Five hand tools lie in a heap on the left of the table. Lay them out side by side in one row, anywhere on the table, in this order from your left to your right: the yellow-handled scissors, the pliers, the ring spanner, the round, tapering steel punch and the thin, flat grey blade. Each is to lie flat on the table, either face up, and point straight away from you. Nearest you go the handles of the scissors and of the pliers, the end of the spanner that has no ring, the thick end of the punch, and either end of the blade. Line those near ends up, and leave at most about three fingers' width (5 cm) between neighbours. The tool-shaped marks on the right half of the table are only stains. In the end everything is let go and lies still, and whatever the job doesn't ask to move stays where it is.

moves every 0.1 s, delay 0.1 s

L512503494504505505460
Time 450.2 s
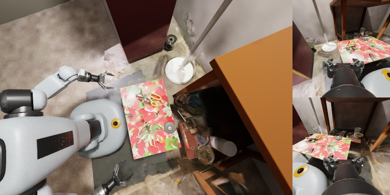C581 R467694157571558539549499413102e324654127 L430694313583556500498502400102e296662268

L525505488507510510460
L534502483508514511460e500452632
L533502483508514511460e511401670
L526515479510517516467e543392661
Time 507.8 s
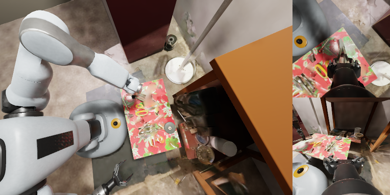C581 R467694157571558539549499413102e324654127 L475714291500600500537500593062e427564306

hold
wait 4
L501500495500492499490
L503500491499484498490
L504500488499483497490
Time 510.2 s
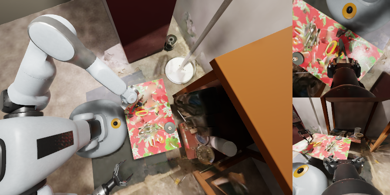C581 R467694157571558539549499413102e324654127 L480714273513599495426513566062e426570313

L504500488497482500490e500512509
L503500486496482501490
L505500487496482500490
L507499488497482500490
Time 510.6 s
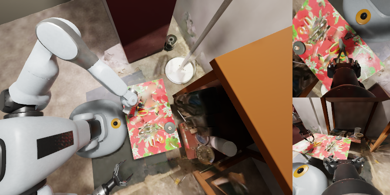C581 R467694157571558539549499413102e324654127 L481715268514599494411515543062e427574315

L506499488497482501490
L507499487497482500490
L507499487497482500490
L506499487497482501490
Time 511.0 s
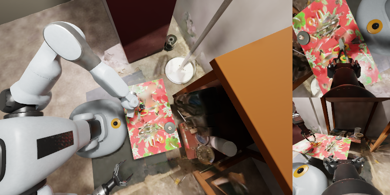C581 R467694157571558539549499413102e324654127 L482715264514599494402515516062e428578316

L507499488497481501490
L507498488497481500490e506501493
L506499488497482500490e507498490
L507498491498483500490
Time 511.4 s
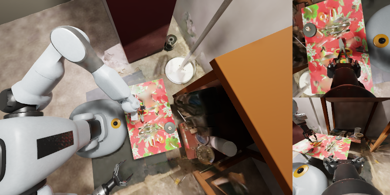C581 R467694157571558539549499413102e324654127 L483715258514599493402513487062e430582315

L507499491498482500490
L506499488497482501490e507500490
L506499486497482501490e509491482
L509498491499482500490
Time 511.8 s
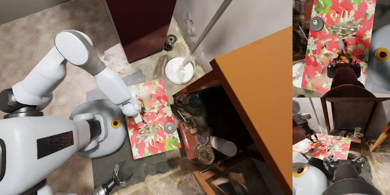C581 R467694157571558539549499413102e324654127 L484715253514599493409510459062e432583313

L507499492498482501490
L506499490498482501490e507496486
L507499488498482501490e508493483
L508498490498483500490
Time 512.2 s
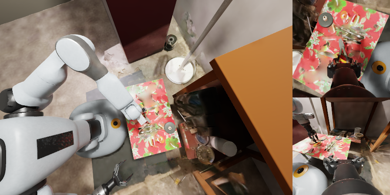C581 R467694157571558539549499413102e324654127 L485715249513599493424506435062e435581307

L508498492498482500490
L506499489498482501490e507493482
L506499487498482501490e508492478
L508498492499482501490
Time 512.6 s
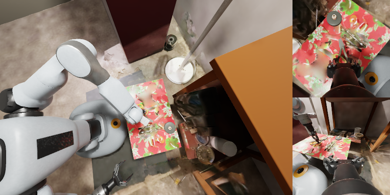C581 R467694157571558539549499413102e324654127 L487715243513599494447501415062e438580301

L508499493499482501490
L506499494499490500490
L505499491499492500490
L505499492499488501490e502514505
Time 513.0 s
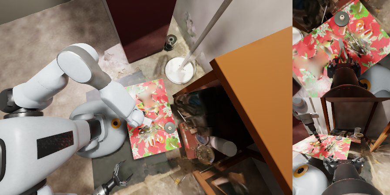C581 R467694157571558539549499413102e324654127 L488715241512599495466500406062e440581298

L505499491499489501490e502519509
L503499492498494501490
L504499494498494500490
L504499494498491500490e500516509
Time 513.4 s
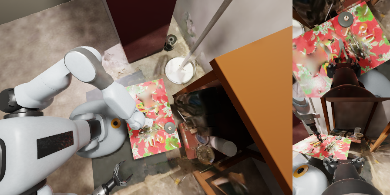C581 R467694157571558539549499413102e324654127 L490715238511599495478498403062e440586300

L504499493499490500490e500522511
L503499491498491501490
L503498493498496500490
L503499498e500507503
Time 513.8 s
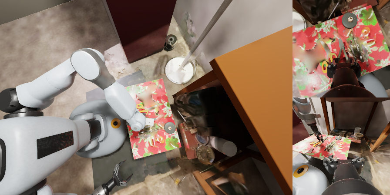C581 R467694157571558539549499413102e324654127 L490715236511599495489497401062e440591302

Le500506503
hold
L501498498
L501498498
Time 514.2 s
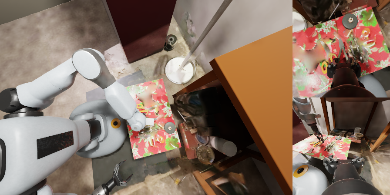C581 R467694157571558539549499413102e324654127 L491715236511599495489496401062e440593303

L501499498
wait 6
L501500496500492501490
L503500491499484502490
L506501488499482502490e497562515
L504503485497480503490e496565511
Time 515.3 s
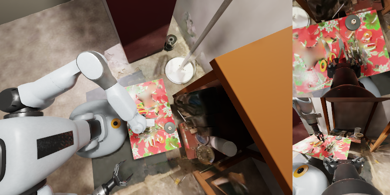C581 R467694157571558539549499413102e324654127 L492714235511599498503498400062e441599303

L501510487498487505490
L501514492500495506490
L502515498501497505490
L502512499501497504490
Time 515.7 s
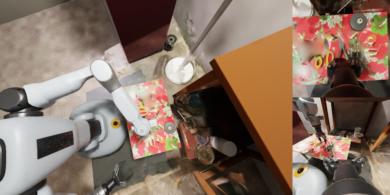C581 R467694157571558539549499413102e324654127 L492719231503600499519498402062e441617303

L501509499501498503490
L501508498
L500507500
L501506501
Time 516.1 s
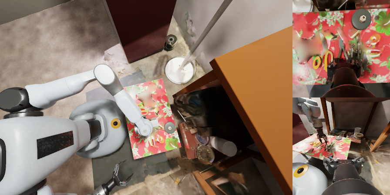C581 R467694157571558539549499413102e324654127 L493722231501600500521500402062e441622300

L500507500
L500507501
L499505501
L500503501
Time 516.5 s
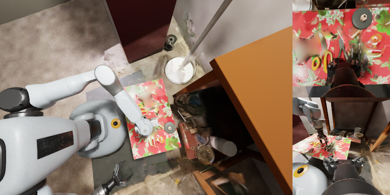C581 R467694157571558539549499413102e324654127 L493724231501600500521500402062e441623300

hold
L500501501500500501514
L500501500500500501510
L500501501501499500507
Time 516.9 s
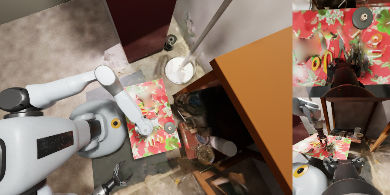C581 R467694157571558539549499413102e324654127 L493725231500600500521500402070e441623300

hold
hold
hold
hold
